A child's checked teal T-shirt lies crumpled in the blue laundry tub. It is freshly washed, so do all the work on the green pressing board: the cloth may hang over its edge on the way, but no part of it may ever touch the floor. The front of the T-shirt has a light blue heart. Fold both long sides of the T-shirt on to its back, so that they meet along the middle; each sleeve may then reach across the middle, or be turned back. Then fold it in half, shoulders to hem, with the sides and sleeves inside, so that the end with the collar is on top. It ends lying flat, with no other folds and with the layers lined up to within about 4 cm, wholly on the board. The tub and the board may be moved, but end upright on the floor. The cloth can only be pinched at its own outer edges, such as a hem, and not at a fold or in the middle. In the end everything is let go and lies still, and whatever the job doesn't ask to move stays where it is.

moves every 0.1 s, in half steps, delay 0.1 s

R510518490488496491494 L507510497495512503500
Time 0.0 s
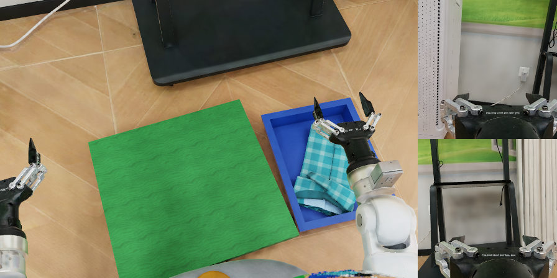C562 R570696385487504599599500513101e583693220 L407670343480505598598492520102e450690184

R519536480474490480494 L512520492493526505500
R528538475471488475489e608464493 L507526487490530508492e410460460
R528534475471488475492e611460500 L503528486490530508492e409456466
R522542472471486475488 L508530490490530508490
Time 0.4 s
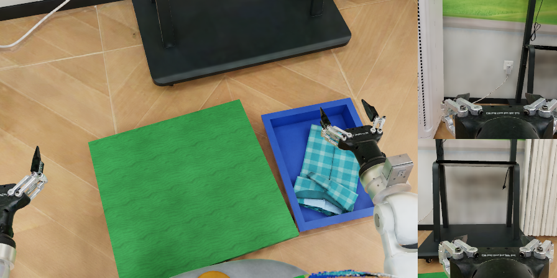C562 R575705381482526595597489521091e595689220 L411673341501510600600496500096e439685180

R522538472470484477492 L506530489490530508495
R526540473470484477488 L508528490490532508493
R530538476472482479492 L506528489490532508495
R528542473473480482487 L505530487488532508492
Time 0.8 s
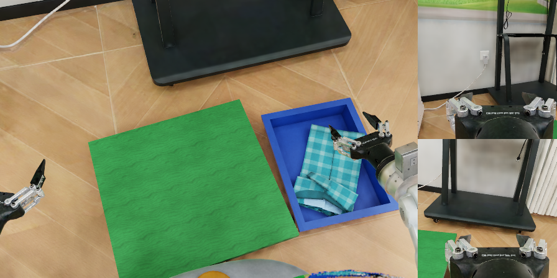C562 R579713375477548584591481536077e612681224 L415679339523516596597500476088e424677179

R534546475473478482491 L507530487488532508495
R533550472471476481487e593430541 L506530489490532508492
R537550473471476481491e592420547 L508530490490534508495
R535554469471476481487 L510532490488536508492
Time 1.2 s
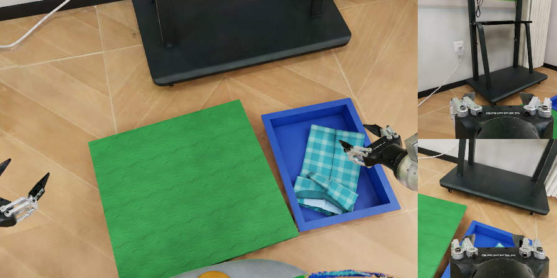C562 R585721370471566569581479554063e627670231 L418685335544525586588503453079e410670182

R534556466471476483491 L510530490488536508495
R534556468471476483486 L510530490490536508492
R537554471471478481490e558418570 L512532490490536508494
R535548473473480482486e550420572 L510530492488532508491
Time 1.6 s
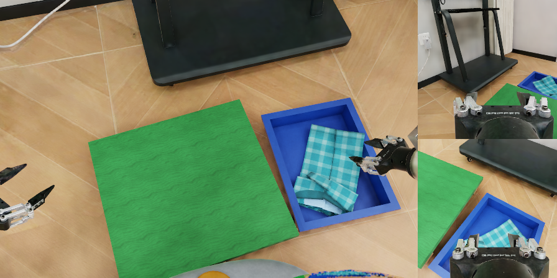C562 R591732364469581549569484571048e639657242 L422690332564534569573503432071e397662190

R530542476477482485490 L508526493490528506494
R523536480482488488494 L506520493493522505500
R514520491489494494500 L503514497495512503500
R512516492491494494492e513464534 L502510498497510503495
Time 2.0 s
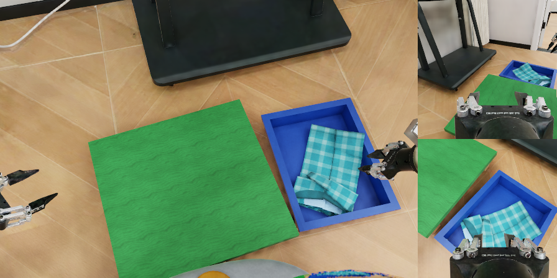C562 R595738360472589535561488579039e645647253 L423694331572539557562501421065e390658198

R512516490491492494492e514460538 L505510497497512503495
R516518491492492492494 L503508497497512503500
R510516490491494494500 L503508497497510503500
R510512494493496494500 L503508497498510502500
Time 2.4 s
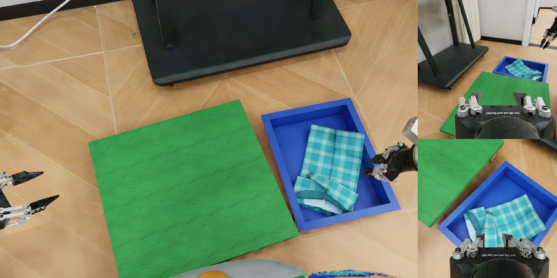C562 R597741358474592528556491582031e646642258 L424696330575542550555501417061e388656202

R509512496493496494500e505480526 L503508497498510502500e484480519
R510512494493496496500e505478526 L502508498496508501500e482476519
R511510496495496495500 L500508498495506503500
R505506497 L500504498
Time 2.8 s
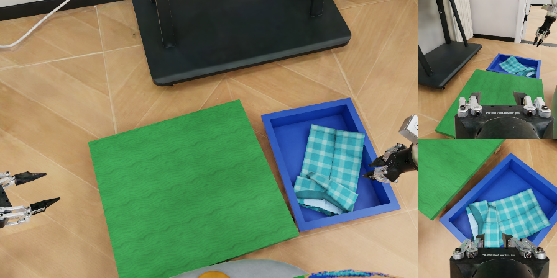C562 R598743357476594524554493584031e647639262 L425697329578543545550500413061e386654205

hold
hold
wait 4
R490512510498516498500
R477522520497532495500
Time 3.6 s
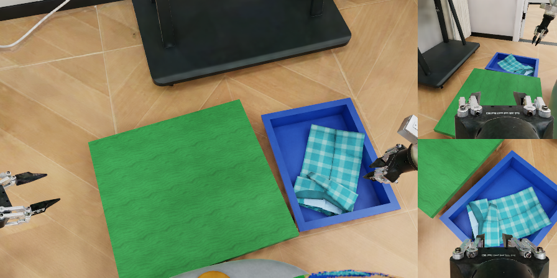C562 R599744357479595524557492582031e646638265 L425697329578544544550500413061e385653206

R458526524497536495500
R477526520494534489500
R474530523494540489500e481440606
R476534525495548487500e470458608
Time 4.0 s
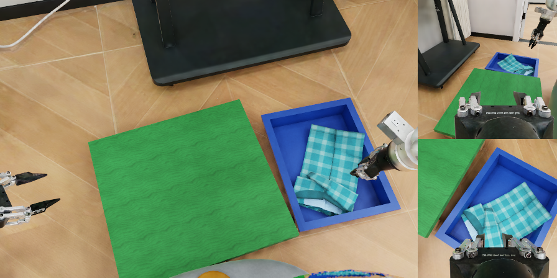C562 R591749361484595526572493569031e644634276 L425697329578544544550500413061e385653206

R479536528493554484500e461478604
R477536532491556484500e454502596
R473532531493548484500e451522583
R466526532496538489500
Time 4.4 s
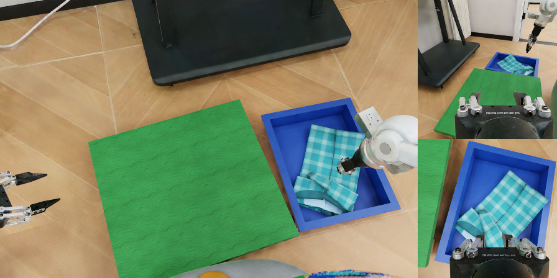C562 R586756366502597523591489540031e638634291 L425697329578544544550500413061e385653206

R470528526496536491500
R465528527497536493500
R464528525497538495500
R466530523495538493500e441528555
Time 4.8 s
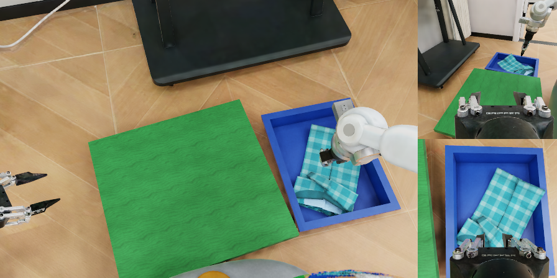C562 R580761370513597518598485514031e628642302 L425697329578544544550500413061e385653206

R468530526495538493500e434526557
R469526528496538491500
R472526527498538491500
R467528528497538493500
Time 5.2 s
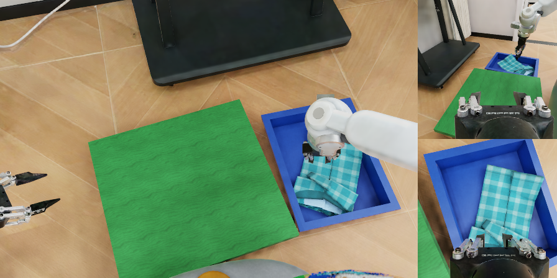C562 R574767375522597511597479488031e615649311 L425697329578544544550500413061e385653206

R475534521495538493500
R480536516495540493500
R492542508495538493500
R503542503495534493500
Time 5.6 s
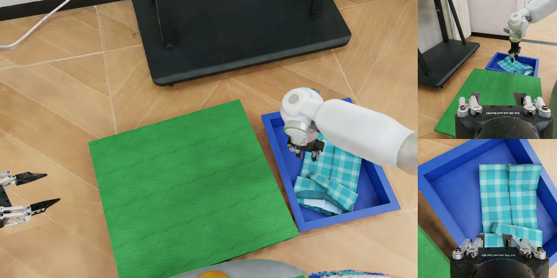C562 R569773378528596501589474463031e601656316 L425697329578544544550500413061e385653206

R509536498497526495500
R509528498497520497500
R507524495497516497500
R505520495498512498500
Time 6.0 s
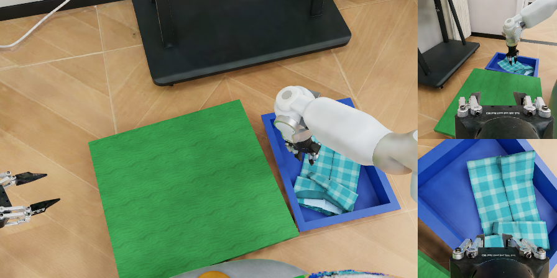C562 R571779379531595495582471451031e593660318 L425697329578544544550500413061e385653206

R504518493498510498500
R503518495498510498500
R501518494498512498500
R503518495498512500500
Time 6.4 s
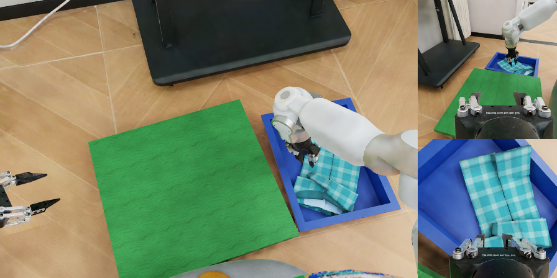C562 R571782378532594492578469446031e589662318 L425697329578544544550500413061e385653206

R503512495498508500500
R501506496
R495504495
R495504495
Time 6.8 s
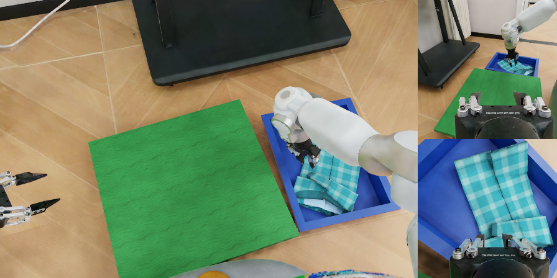C562 R572783378532594491576469444031e587662318 L425697329578544544550500413061e385653206

R497504495
hold
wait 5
R502504500
R504510499
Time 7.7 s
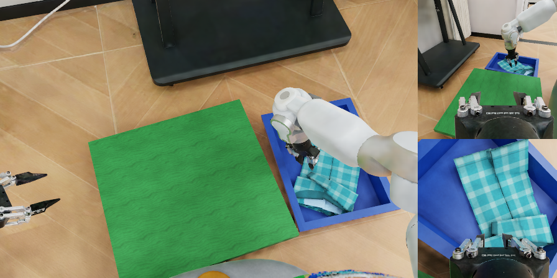C562 R572784378532594490576469443031e587663318 L425697329578544544550500413061e385653206

R504514499
R504512499
R506512499
R506514499
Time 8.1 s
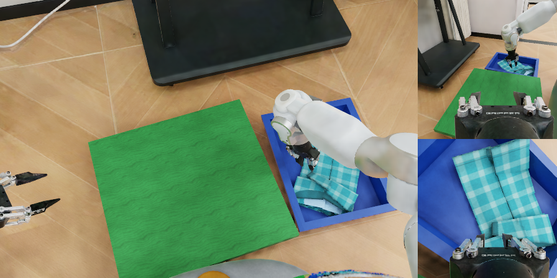C562 R572786377531594490576469443031e585664318 L425697329578544544550500413061e385653206

R508516500
R506512499
R506510499
R506512499
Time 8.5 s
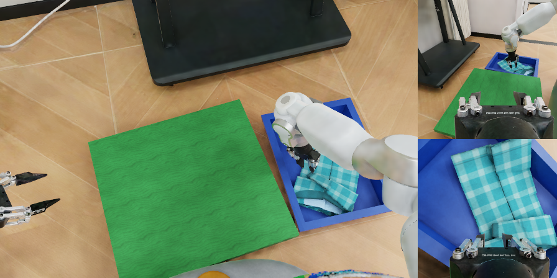C562 R573788377531594490576469443031e584665317 L425697329578544544550500413061e385653206

R506514499
R508512500
R508512500
R506514499
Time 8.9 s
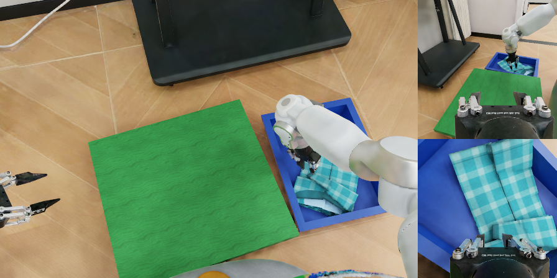C562 R574791377531594490576469443031e582666317 L425697329578544544550500413061e385653206

R507514497
R506510499
R506506499
hold
